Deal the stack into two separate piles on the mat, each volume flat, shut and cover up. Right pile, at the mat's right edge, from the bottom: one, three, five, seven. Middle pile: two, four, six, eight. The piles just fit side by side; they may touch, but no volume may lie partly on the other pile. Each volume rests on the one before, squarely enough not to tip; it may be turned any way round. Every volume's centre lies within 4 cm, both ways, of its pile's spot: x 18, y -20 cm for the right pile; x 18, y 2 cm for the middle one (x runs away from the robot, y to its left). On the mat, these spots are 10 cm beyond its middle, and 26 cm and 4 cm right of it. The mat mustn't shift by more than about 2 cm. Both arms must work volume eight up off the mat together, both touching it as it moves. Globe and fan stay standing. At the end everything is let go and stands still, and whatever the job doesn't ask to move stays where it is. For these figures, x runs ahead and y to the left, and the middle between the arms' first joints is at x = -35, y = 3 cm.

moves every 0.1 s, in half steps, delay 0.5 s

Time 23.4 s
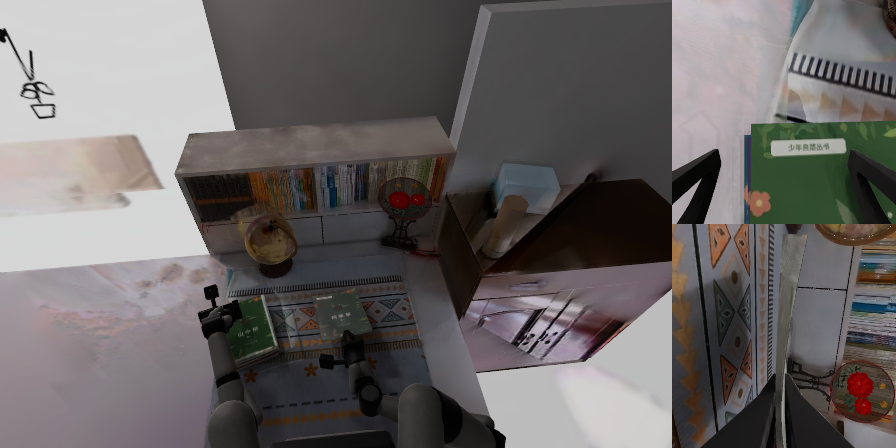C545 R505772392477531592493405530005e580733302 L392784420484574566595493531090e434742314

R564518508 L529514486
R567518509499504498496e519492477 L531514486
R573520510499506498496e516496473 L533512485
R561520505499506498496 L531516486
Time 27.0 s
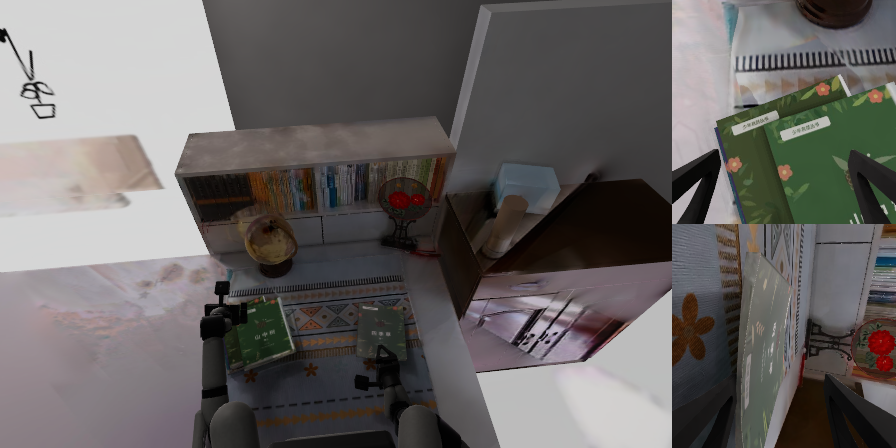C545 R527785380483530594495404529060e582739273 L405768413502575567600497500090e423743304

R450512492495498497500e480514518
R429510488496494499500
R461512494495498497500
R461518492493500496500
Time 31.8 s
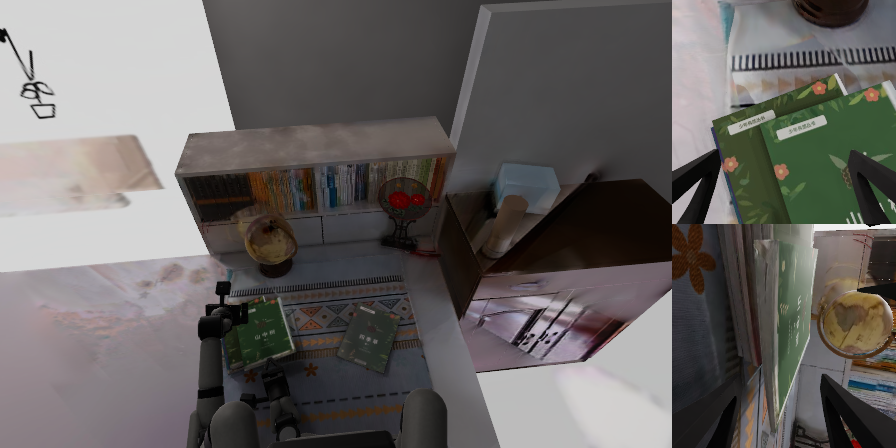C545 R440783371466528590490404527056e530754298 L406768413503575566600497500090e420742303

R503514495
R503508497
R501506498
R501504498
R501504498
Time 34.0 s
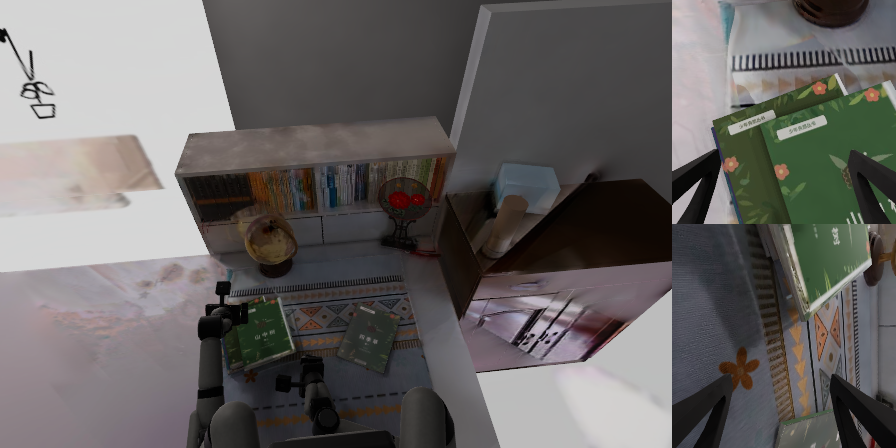C545 R472783371471564571510429569072e558750296 L406768413503575566600497500090e420742303

R544504501481504505500
R553510496471506510500
R559498513481508507500
R552502509481506507506
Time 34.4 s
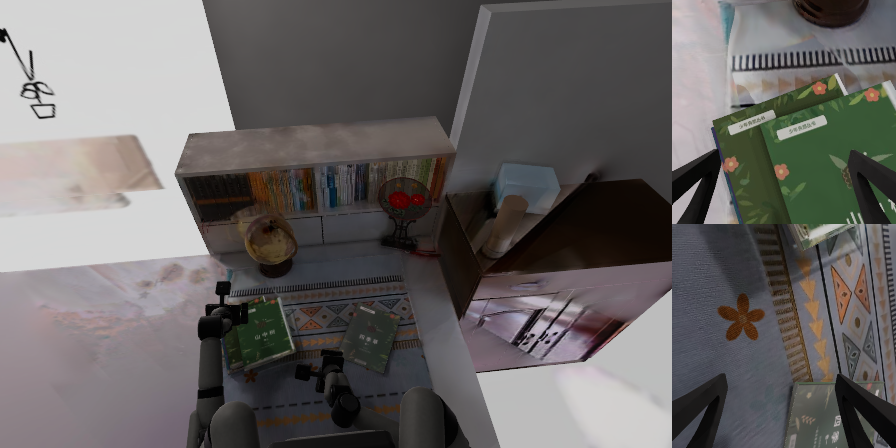C545 R488783373471576559520445581078e567746295 L406768413503575566600497500090e420742303

R554512500472506511506e531482498
R558506510479508506500e530480505
R553504511479506506500
R557506512474506511500
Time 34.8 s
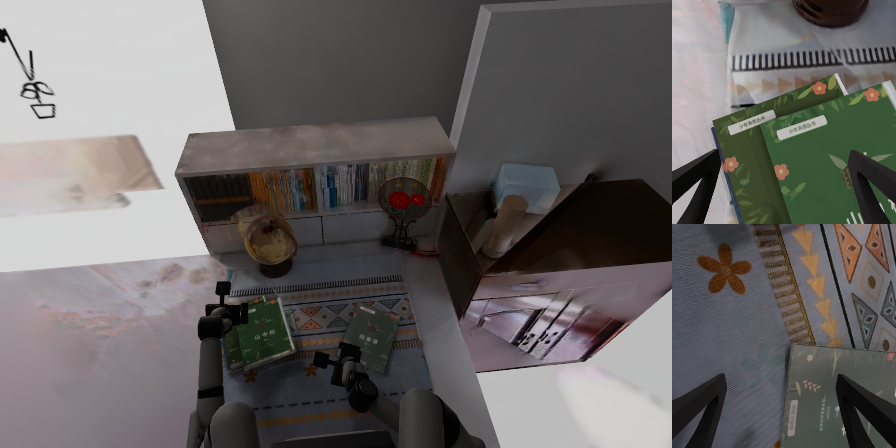C545 R499784375471582550527457586078e573743294 L406768413503575566600497500090e420742303

R550502516485506506500
R538514504485504504505
R537524499477502508505
R538512513488504503500
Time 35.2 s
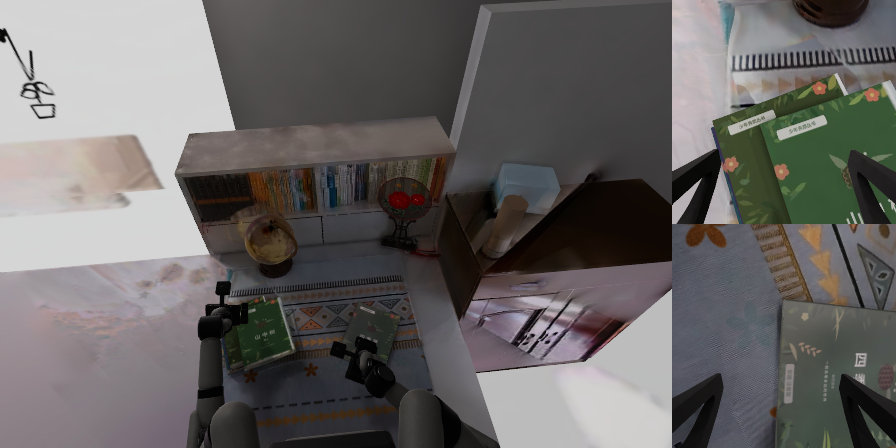C545 R508787374466588534533477592083e578741293 L406768413503575566600497500090e420742303

R521510509494502502500
R512514505495500503500e508490508
R512526507e506492507
R514524515
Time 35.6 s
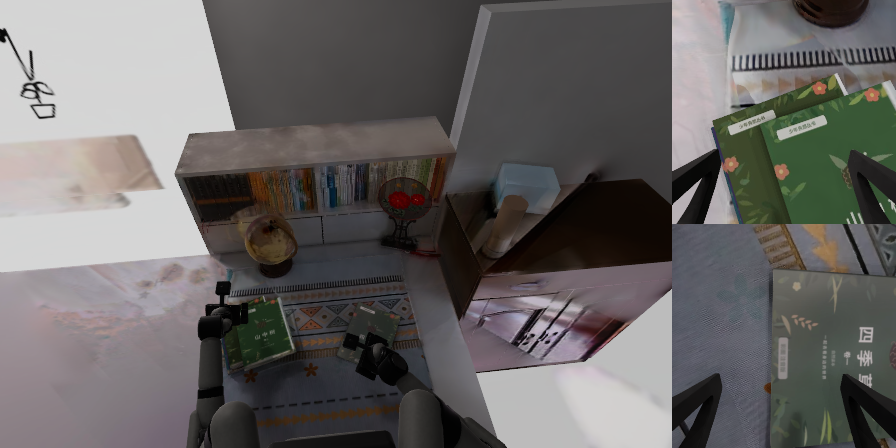C545 R518789377464590523538491592087e580740293 L406768413503575566600497500090e420742303

R506518515
R501514512
R501508512
R501506510
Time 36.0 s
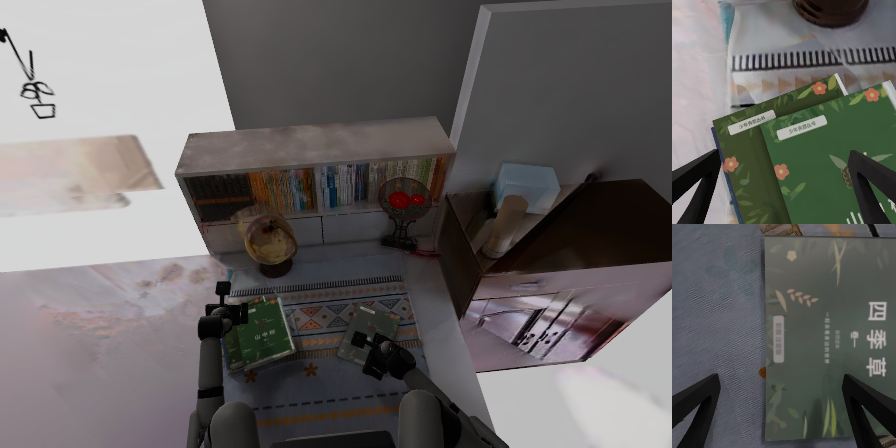C545 R521794376462591518539498592087e581739293 L406768413503575566600497500090e420742303

R501508510
R501510510
R501508510
R501508510
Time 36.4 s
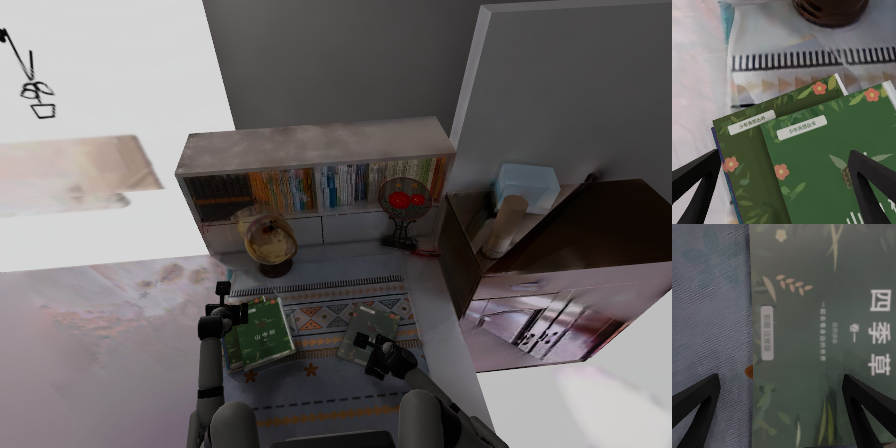C545 R523797378462591519539497592087e580739293 L406768413503575566600497500090e420742303

R502508508e504494509
R503506505e504492509
R505504503
R505502505
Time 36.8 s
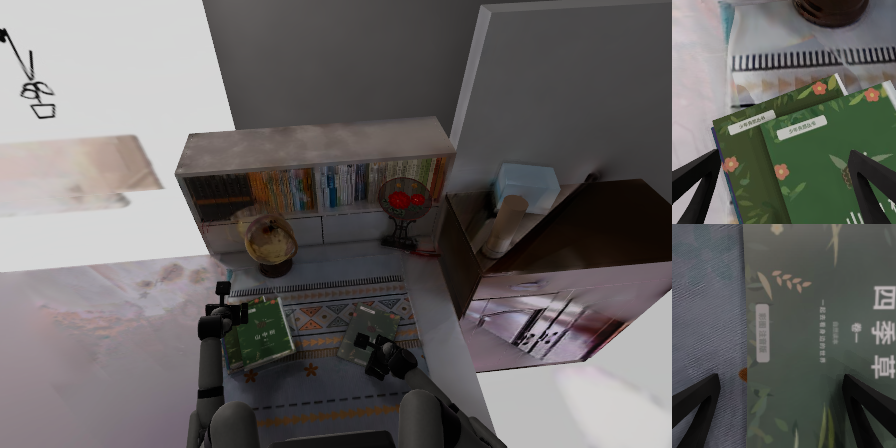C545 R523799379462591519539497592087e580740294 L406768413503575566600497500090e420742303

R505504503
R505506503
R505504503
R504502501
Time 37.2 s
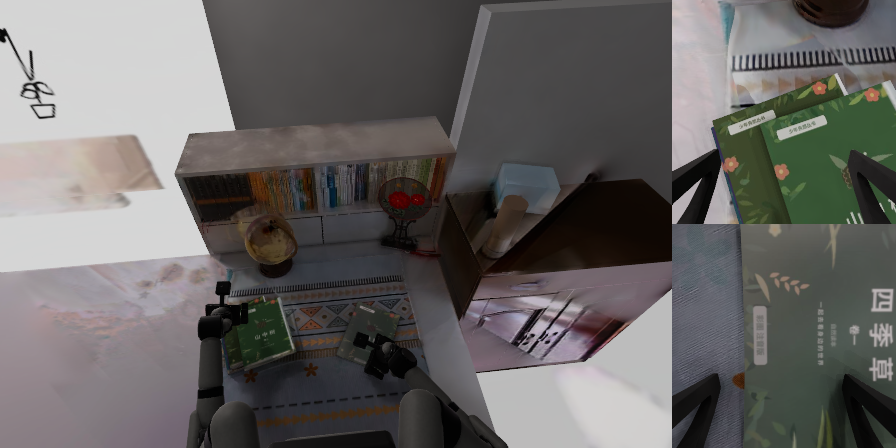C545 R522799380462590520539496592087e580739294 L406768413503575566600497500090e420742303

hold
hold
R503494505505500497500
R504488509513500495500
R504488515510500497500
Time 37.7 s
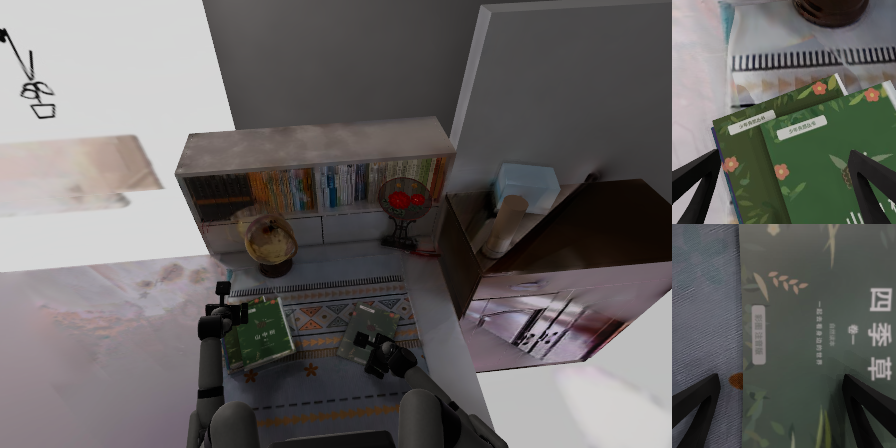C545 R523799380462590521539495592087e580739295 L406768413503575566600497500090e420742303

R510492522
R520494528502494499500
R535496532502490499500
R555494537503484497500
R567494536503482495500
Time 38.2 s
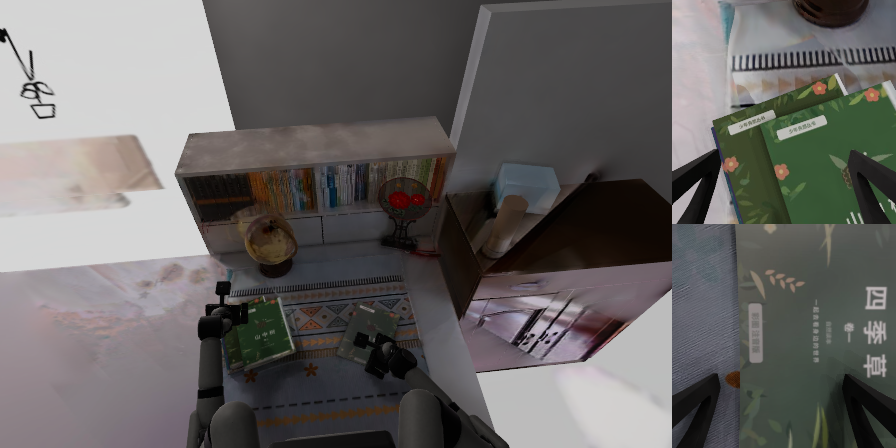C545 R523799381464590524539491592087e581739295 L406768413503575566600497500090e420742303

R567496534501482496500
R558496532501482496500e519468524
R500500500500500500500
R500500500500500500500
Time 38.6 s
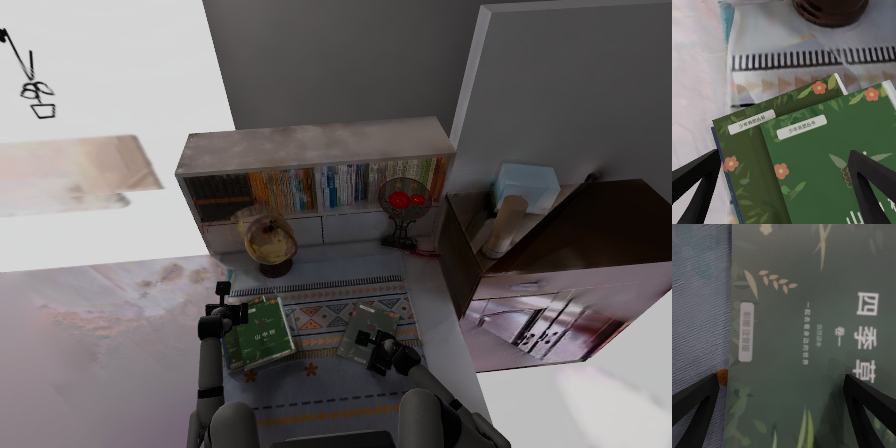C545 R526799385460589521531491595089e582737296 L406768413503575566600497500090e420742303

R484496496
R491496498
R494496500
R494496500
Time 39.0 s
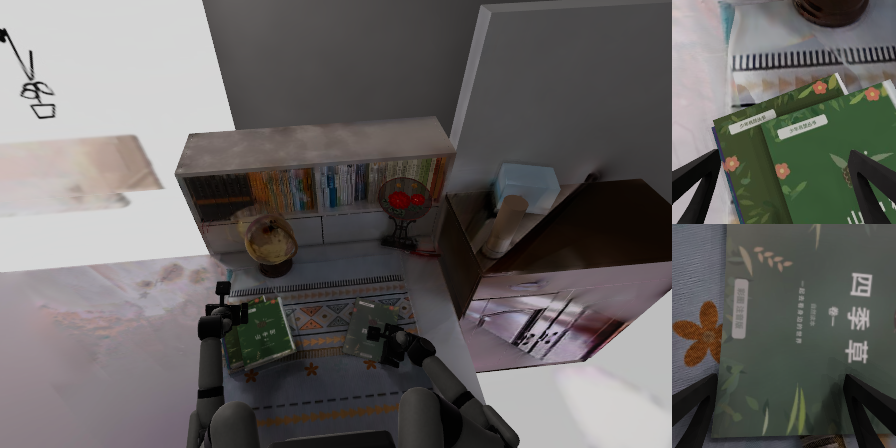C545 R535799389460590518523491597089e585733298 L406768413503575566600497500090e420742303

R494496500
R494496500
R494496500
R494496500
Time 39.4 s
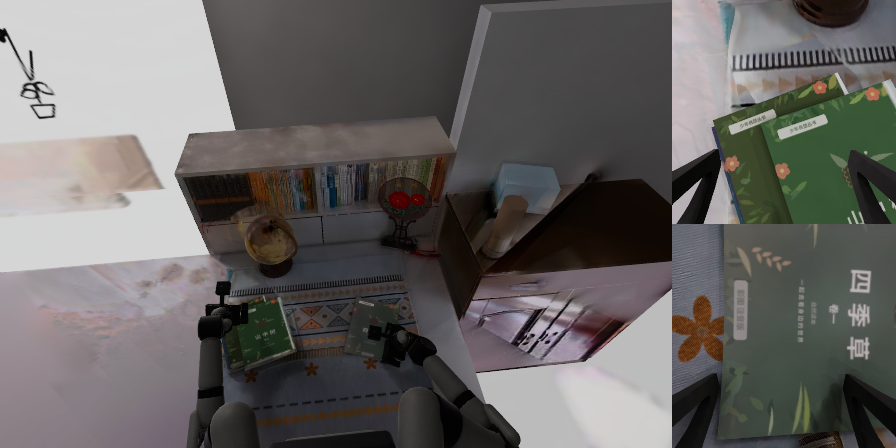C545 R534799389460589519523490597088e585732298 L406768413503575566600497500090e420742303

R494496500
R493480496501498502484
R492464492501498502484
R484470477498498501469
R481482468496498499478
R476496457494498502465
R477496459494500502478
R483504475498500501488
R490508494
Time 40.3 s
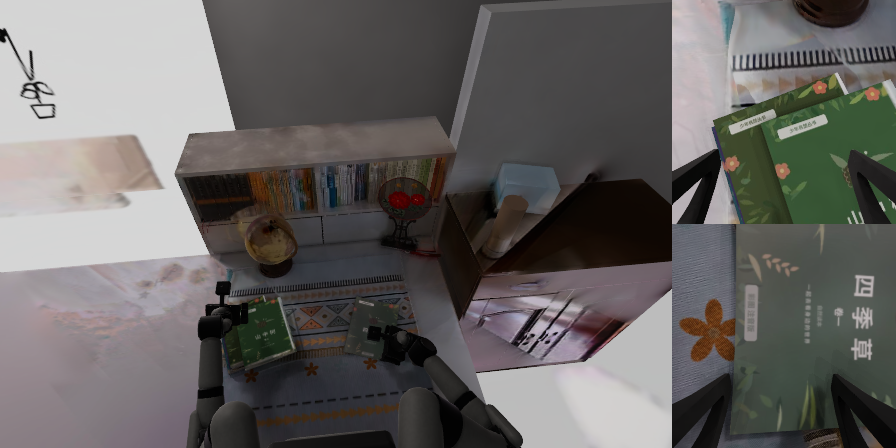C545 R533795388460590519522489597060e587731297 L406768413503575566600497500090e420742303

R493516498e499498504
R498518499e499498504
R507508502500496500500
R515500509
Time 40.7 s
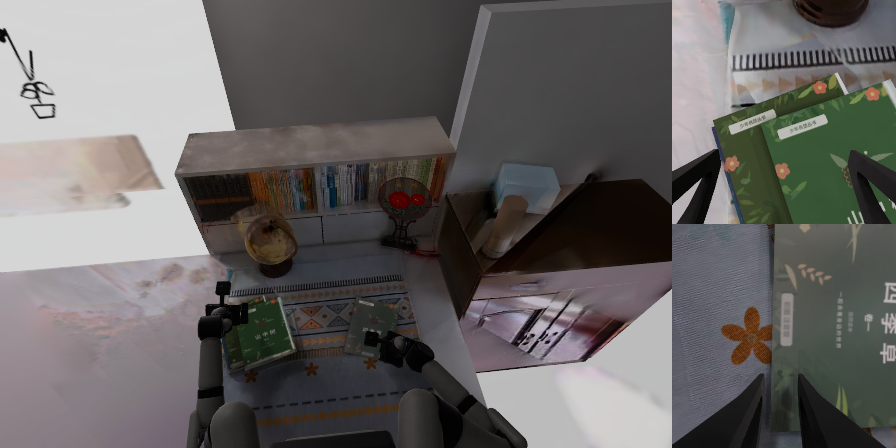C545 R530796381460590516522493597023e588731295 L406768413503575566600497500090e420742303

R532500510500492500500
R543500514500488500500
R558500518499488498500
R556500516498488499500
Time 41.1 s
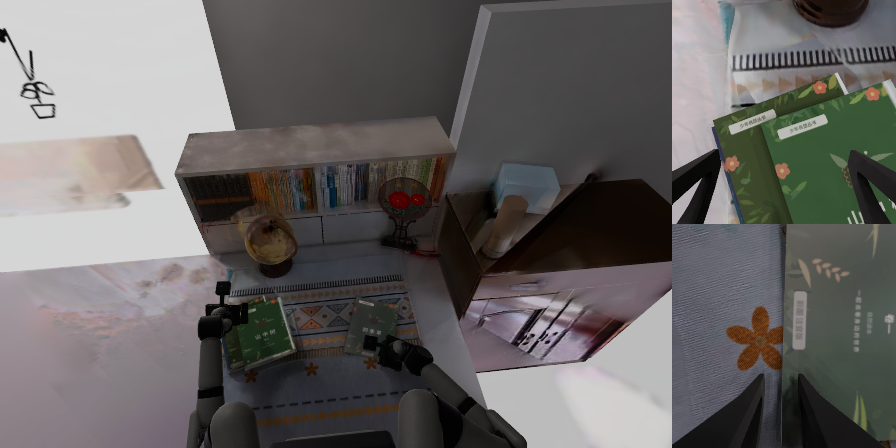C545 R530799380459590516521492597023e588730295 L406768413503575566600497500090e420742303

R558500518497488497500
R557500520499490496500
R544500517499492496500
R533500514499494496500
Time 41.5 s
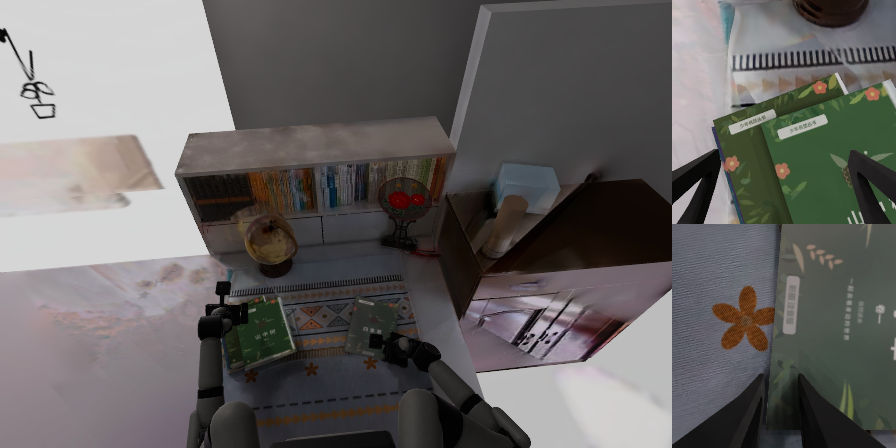C545 R536799383457589514513491599023e590728296 L406768413503575566600497500090e420742303

R519470509
R508438508
R500446506
R493474504e508482506
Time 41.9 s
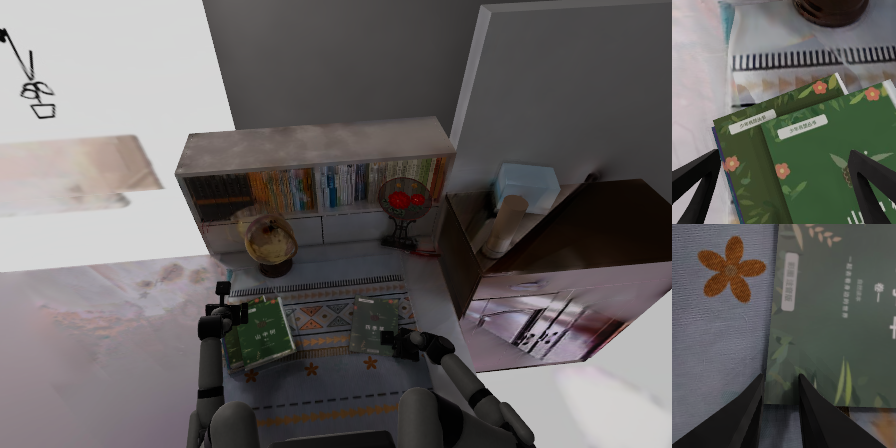C545 R545799386456589510506492600024e591725298 L406768413503575566600497500090e420742303

R496492499e503490505
R495496497
R497490505
R495492505
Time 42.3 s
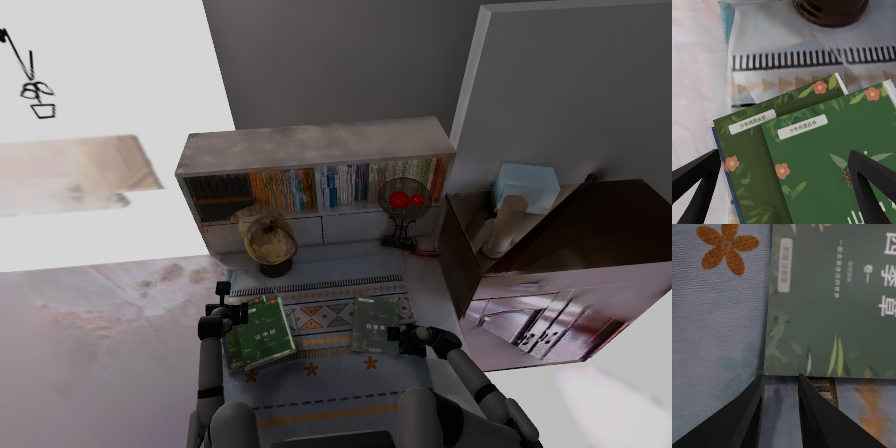C545 R548792388458590510505492600024e593722299 L406768413503575566600497500090e420742303

R494494502
R497494503
hold
hold
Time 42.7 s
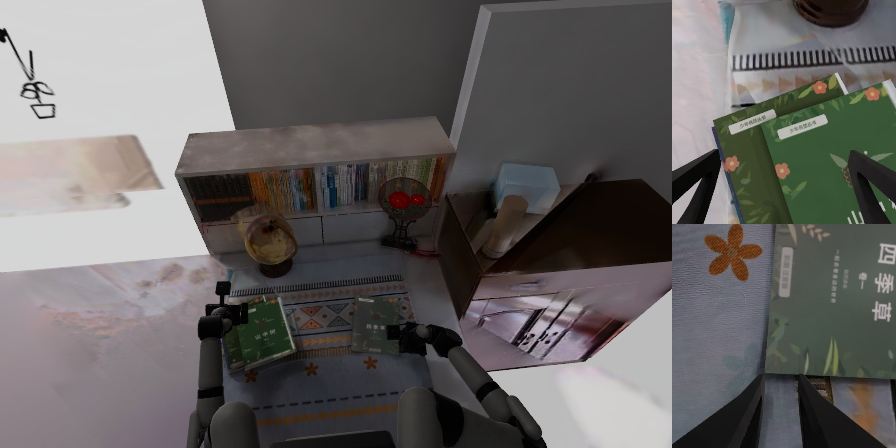C545 R548793387458590508504493600024e593720299 L406768413503575566600497500090e420742303

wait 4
R489496505501514502511
R478494512503526503511
R467492515506530507518
R470498510503532505513
R471500510502532506519
R468498512503530505513
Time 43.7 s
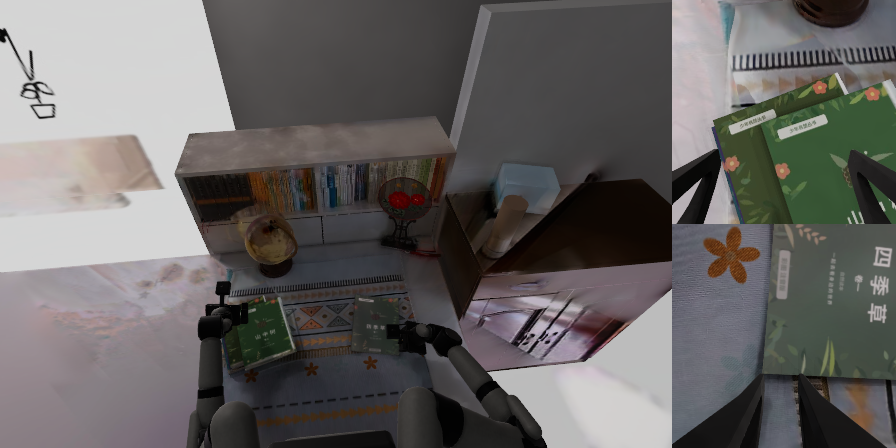C545 R548792387458590509508494599028e593721299 L406768413503575566600497500090e420742303

R468500512503530505518
R468502511503530505512
R467504509502530506518
R465504509502530506513
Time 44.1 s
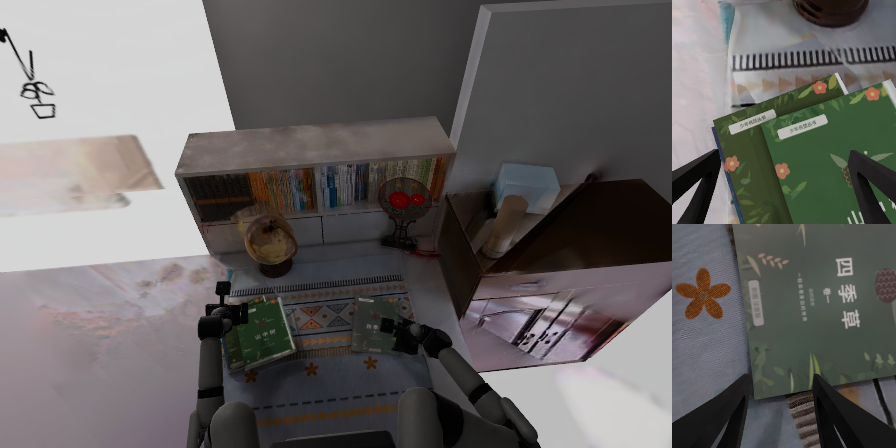C545 R542789391459589521530491595050e591725299 L406768413503575566600497500090e420742303

R466504511503530505518
R466502511503530505513
R468504512503532505507
R466506513503534505500
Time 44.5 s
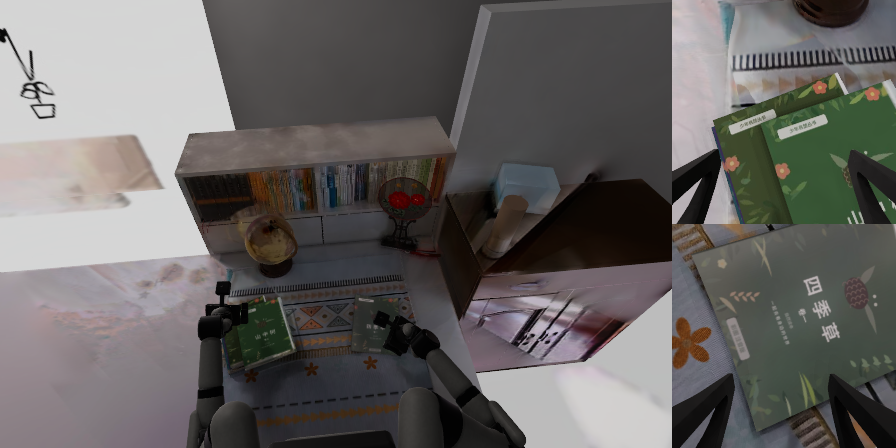C545 R537788394462587532550490586072e585732299 L406768413503575566600497500090e420742303

R462506514504538507500
R458506513504540507500
R458510513504540507500e406546498
R458512513504540507500e400540497
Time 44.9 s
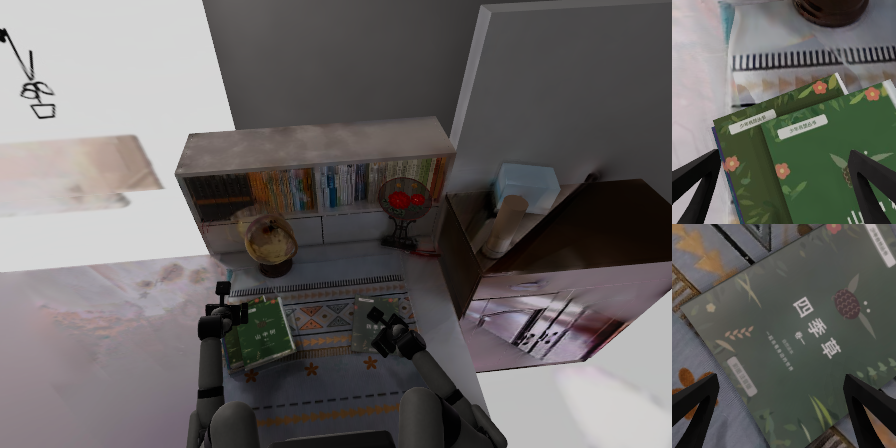C545 R530788397467585542568491573089e576741299 L406768413503575566600497500090e420742303

R464516512500540506500
R459516509500536506500
R467514509502532506500
R472518505501528504500
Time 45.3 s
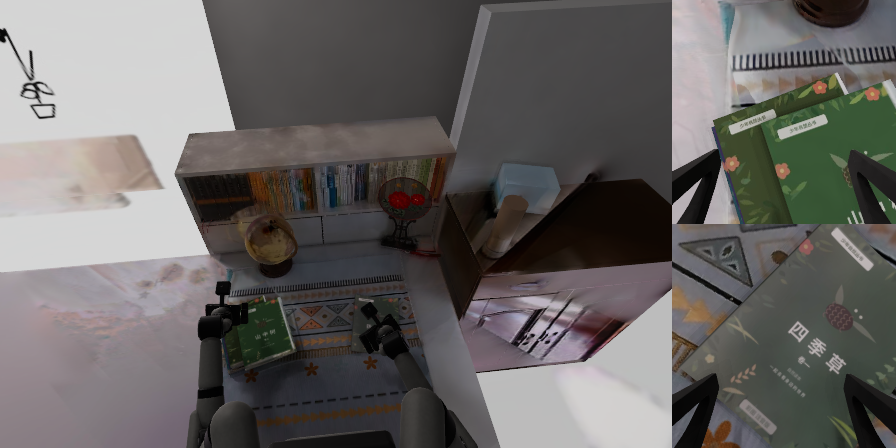C545 R523787401477581554586491551089e560750299 L406768413503575566600497500090e420742303

R482520503501520502500
R486520502501512502500
R498532499500506500500
R505548495
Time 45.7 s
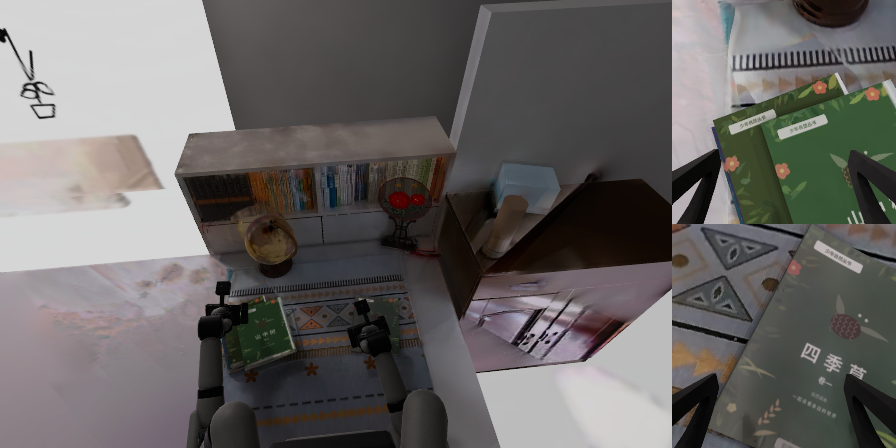C545 R517789404487580559596496527089e542756299 L406768413503575566600497500090e420742303

R514550492
R521544492
R525528493
R521518492
